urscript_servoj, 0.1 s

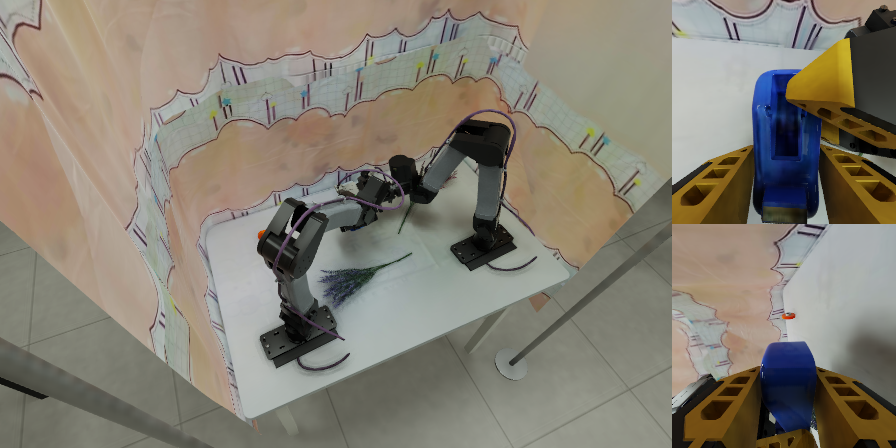R joints 36 104 30 57 -37 84, 268 10 96, 26 94 -23, -14 -19 -97, 41. L joints -64 88 52 -25 -26 -53, 222 27 92, 59 -20 -79, -11 -98 16, 53. Camera -385 393 983, 54 -27 -80, -45 -89 0
servoj([0.6359, 1.8182, 0.5245, 1.0034, -0.6470, 1.4732]) # right
rq_move(141) # right
servoj([-1.1091, 1.5365, 0.9099, -0.4353, -0.4558, -0.9330]) # left
rq_move(108) # left

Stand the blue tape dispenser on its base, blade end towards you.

servoj([0.6359, 1.8182, 0.5245, 1.0034, -0.6481, 1.4755]) # right
rq_move(175) # right
servoj([-1.1091, 1.5372, 0.9128, -0.4403, -0.4546, -0.9347]) # left
rq_move(156) # left
